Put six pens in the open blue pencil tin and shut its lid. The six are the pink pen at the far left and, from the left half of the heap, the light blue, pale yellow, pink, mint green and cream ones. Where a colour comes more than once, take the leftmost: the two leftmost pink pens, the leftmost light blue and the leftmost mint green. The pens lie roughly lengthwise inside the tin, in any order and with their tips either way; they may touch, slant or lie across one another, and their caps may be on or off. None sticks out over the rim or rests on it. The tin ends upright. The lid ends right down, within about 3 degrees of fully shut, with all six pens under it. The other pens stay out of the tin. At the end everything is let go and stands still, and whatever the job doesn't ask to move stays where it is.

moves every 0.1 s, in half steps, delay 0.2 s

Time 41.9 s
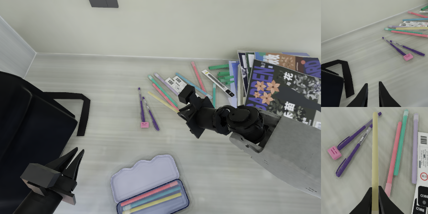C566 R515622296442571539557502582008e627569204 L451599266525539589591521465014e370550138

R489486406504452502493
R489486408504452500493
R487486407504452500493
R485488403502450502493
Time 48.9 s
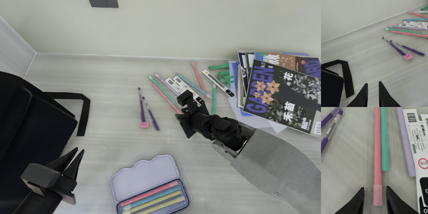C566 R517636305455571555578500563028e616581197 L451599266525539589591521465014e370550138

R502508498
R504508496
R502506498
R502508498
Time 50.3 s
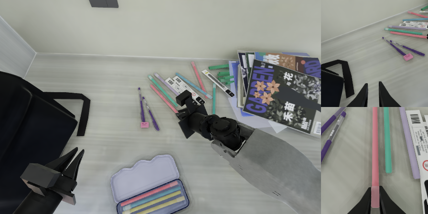C566 R515636305454570554577501563010e616581198 L451599266525539589591521465014e370550138

R500444500
R499430480500484502490
R496424460500468500490
R504444432502454500490
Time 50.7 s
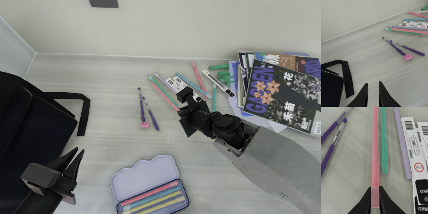C566 R515628303454571553576501565010e619578198 L451599266525539589591521465014e370550138

R509472411504448500490
R506492396502446500490
R508500391502448498490
R502492398502448500490
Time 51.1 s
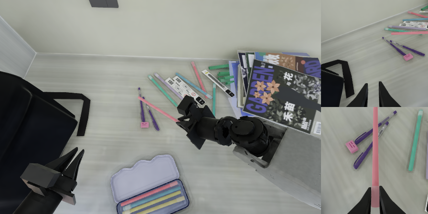C566 R514623284438571533548502588010e631567199 L451599266525539589591521465014e370550138

R498486398502446502490
R501486402504446502490
R499488400502446502490
R496494394500446500490
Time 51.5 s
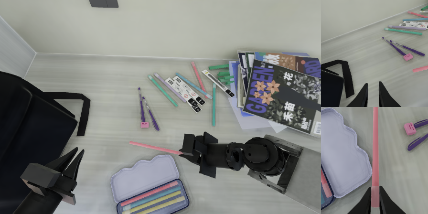C566 R514624265431571511516501599010e639560199 L451599266525539589591521465014e370550138

R498498396502446500490
R497506414502454502490e500502494
R496518428500464502490e494512492
R495526448498482502490
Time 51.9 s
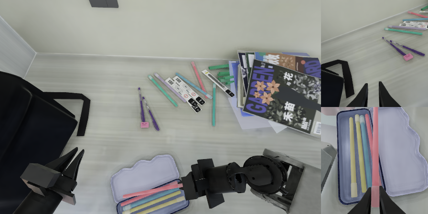C566 R513624243432571484478500598010e642556200 L451599266525539589591521465014e370550138

R494526456498494502490
R495520476
R497520488
R498516496
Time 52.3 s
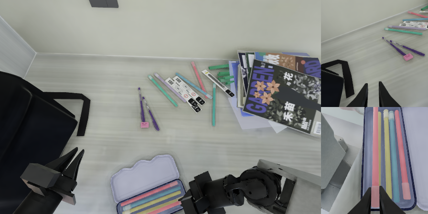C566 R514630234434571477467500595010e641557198 L451599266525539589591521465014e370550138

R496512498
R496504494
R496498494
R498496496
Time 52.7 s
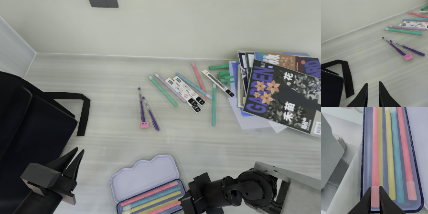C566 R514633234434571477468500595010e640558197 L451599266525539589591521465014e370550138

R498496496
R498496496
R498498496
hold
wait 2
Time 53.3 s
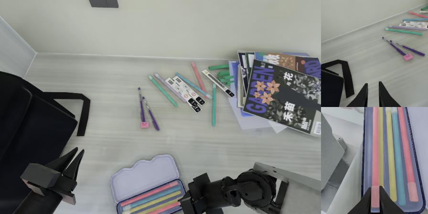C566 R514633234434571477468500595010e640559197 L451599266525539589591521465014e370550138

R500498498498500500514
R500498498500500500505
hold
hold
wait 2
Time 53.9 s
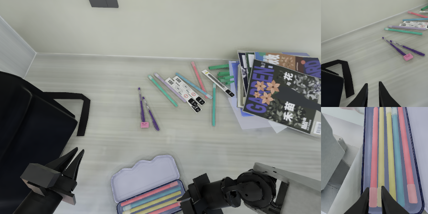C566 R513633234433571477467500595015e640559197 L451599266525539589591521465014e370550138

hold
R500476502
R500450502
R496434538500516500500
R500432580500536500500
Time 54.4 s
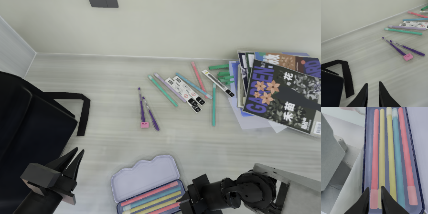C566 R512629232433571476467500594015e641558197 L451599266525539589591521465014e370550138

R498462618504548498512
R497490624502550498512
R493506627498552498508e464546498
R484508619496552500500e450560497
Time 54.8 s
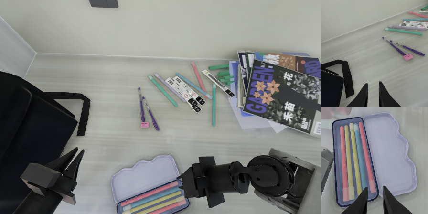C566 R513619255430572500497498600025e640558198 L451599266525539589591521465014e370550138

R478508615498552502500
R480510615498552502500
R480508619498552502500
R481506623498552502500
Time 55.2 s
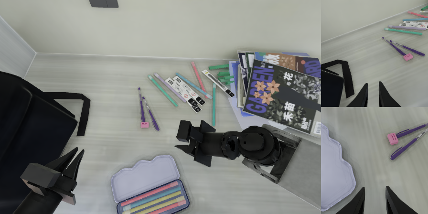C566 R511621281435572525535499594026e630568199 L451599266525539589591521465014e370550138

R479504623498550502500
R477504621498550502500
R472512614498544502500
R468518610498538504500e392542540
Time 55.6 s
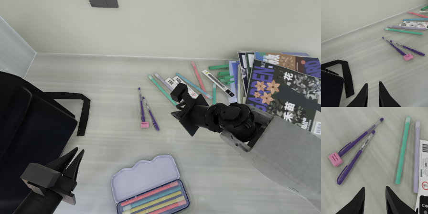C566 R511621307449571548567498575026e614579202 L451599266525539589591521465014e370550138

R465532588498522502500
R464538568498508502500
R468528544
R484522533
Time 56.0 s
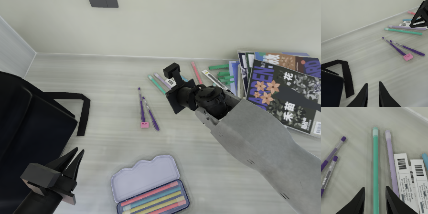C566 R504628323456572554578501562026e599586208 L451599266525539589591521465014e370550138

R493510518e497492520
R497498510e505490516
R498492506
R504492508
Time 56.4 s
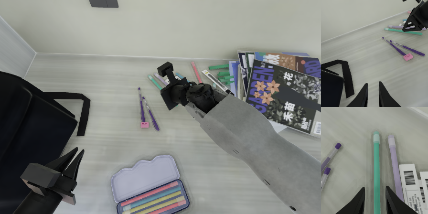C566 R502632326456572554578501563026e595586212 L451599266525539589591521465014e370550138

R504492508
R504492508
R502494506
R502496502
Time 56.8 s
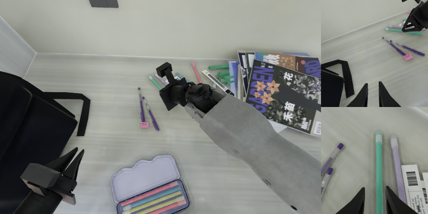C566 R502631326456572554578501562026e595585213 L451599266525539589591521465014e370550138

R500498500
hold
hold
hold
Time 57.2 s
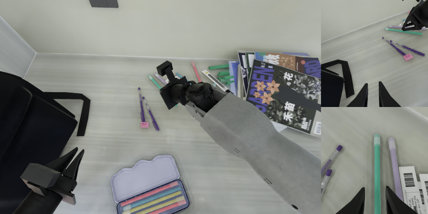C566 R502631327456572554578500562026e595585213 L451599266525539589591521465014e370550138

R498510504
R498518508
R495524512
R491528511
R482522505
R486520503
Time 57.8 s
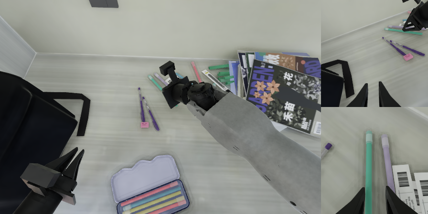C566 R504634329457571555579500561026e595585214 L451599266525539589591521465014e370550138

R490512503e499494512
R494510502e503492512
R498510498500500498473
R500508498500500498473
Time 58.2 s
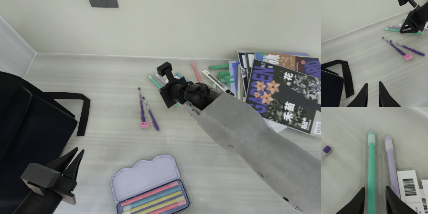C566 R501636331456571555578500562026e593584216 L451599266525539589591521465014e370550138

R500508496500500498487
R500508496498500500492
R500508496498500500492
R500508496500500498492
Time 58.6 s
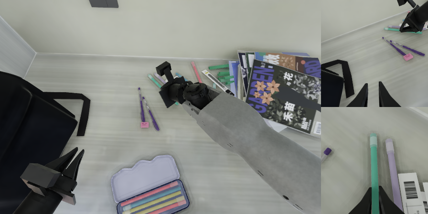C566 R501636331456571556579500562009e593584217 L451599266525539589591521465014e370550138

R502492496
R502478496
R500460496
R494444500
R497430484502490502492
R498422464502478502492e561466513
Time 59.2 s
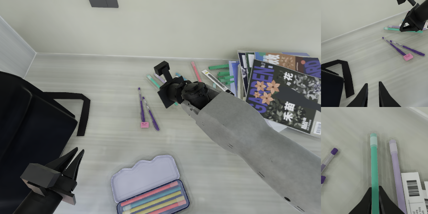C566 R500631329457572555578500562009e596583217 L451599266525539589591521465014e370550138

R498442418502462502492e592454503
R504468390502454500492
R505488370502450500492
R502498362502448500492
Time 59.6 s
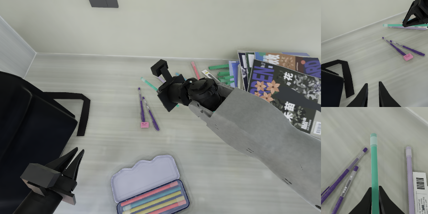C566 R498621314444571543562501579009e607577216 L451599266525539589591521465014e370550138

R501494366502448500492
R497482374504450500492
R497482378506450502492
R493482372504448504492
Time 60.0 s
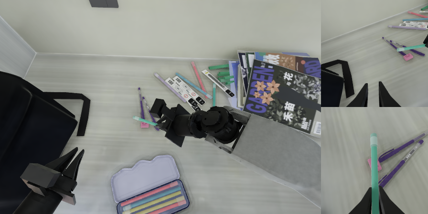C566 R497624283433572518529502596009e622569213 L451599266525539589591521465014e370550138

R495488368502448502492e531480486
R493490366502448500492e521488487
R489496374502454502492
R489504376500454502492
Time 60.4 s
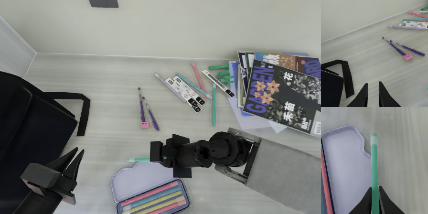C566 R496623257430572495493500600009e629564211 L451599266525539589591521465014e370550138

R493510408502468502492
R493514436502480502492
R494516458502492502492
R494518464
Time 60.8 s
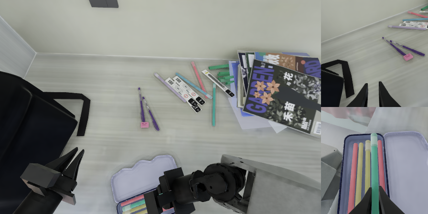C566 R495627236434571478469501595009e630564209 L451599266525539589591521465014e370550138

R495518476
R495518488
R498514500e493512488
R498512506e493510490
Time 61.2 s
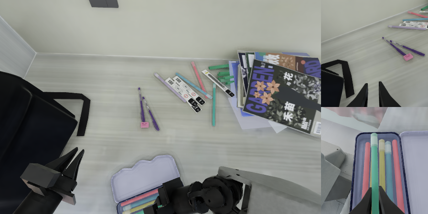C566 R495631231434571476468502595009e630565208 L451599266525539589591521465014e370550138

R494504498
R494498494
R496496494
R496496496
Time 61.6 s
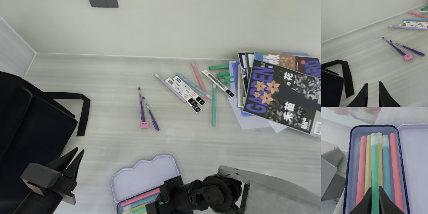C566 R495633232434571478469500595009e629566206 L451599266525539589591521465014e370550138

R498496496
R498498498
hold
hold
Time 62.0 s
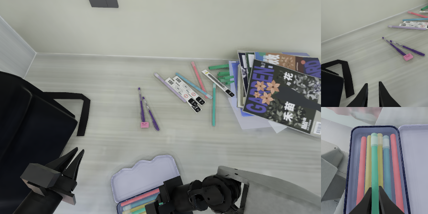C566 R495633232434571478468500595009e629566206 L451599266525539589591521465014e370550138

hold
hold
R500498500500500500514
R500500500500500500506
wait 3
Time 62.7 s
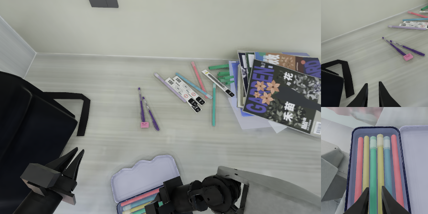C566 R495633232434571477468500595015e629566206 L451599266525539589591521465014e370550138

hold
hold
R500482500
R500464500
R506450508480518501500
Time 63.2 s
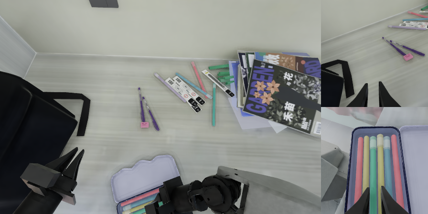C566 R494633232434571477468500595015e629566206 L451599266525539589591521465014e369550138

R513448521464534500500 Le487490517
R530468534456542496517 Le483488521
R536486530454542497517
R536500530454542499511 L507506488498510500500
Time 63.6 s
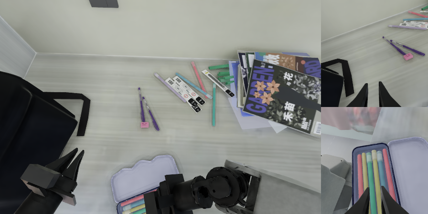C566 R495621236428565476485520597021e631566203 L452600265525540588591521465014e368549139

R538508536454542499500 L514516469496516498500
R540512540454542497500 L521526449492526498508
R540512538454540497500 L526536432490532499508e442424545
R538512536454540499500 L532544418488538499505e437414565
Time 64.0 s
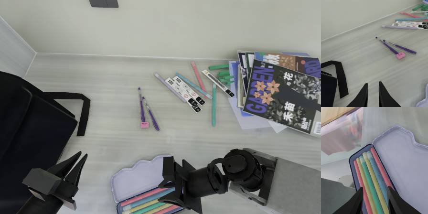C566 R501620243421557477512551585031e633567197 L455601261535540585588518455016e364543142

R538512536454542499500 L535550408486546497500e440416577
R538514534452540497500 L537550402484550497500e450426579
R536514530452540499500 L535552402486550499500
R534512534454540499500 L531550414488544499500
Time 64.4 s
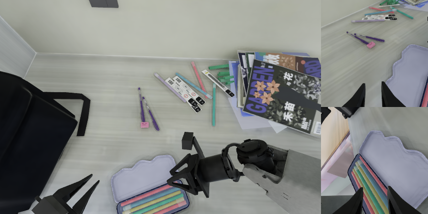C566 R508620252415550484534575557031e633569190 L463608245558544568572511432021e356533150

R534512534454540499500e514488495 L528544432490536497500e490494541
R528518531452538501500e516482507 L528540454494522496500e501516524
R532520542454540499500 L528542468498516500500
R526528545474528497500 L522540495502506500500
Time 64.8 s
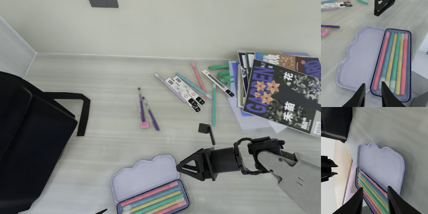C566 R512623257411546491544588517031e633570186 L470619227575548546551502414021e354530155

R511538523492510498500e499498520 L520536507
R494540496e499494524 L514530507e518536493
R492524498 L510524505e512526501
R499498518 L501510512
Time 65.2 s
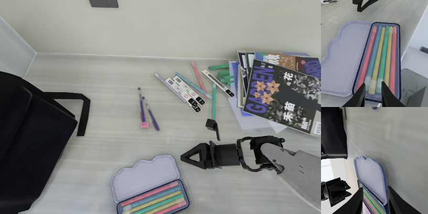C566 R516631260412546495546589499031e634569188 L475627225576548544549502413021e357537153

R501492518 L497502510
R502498506 L496502502
R502500504 L496502500
R502500504 L496502502
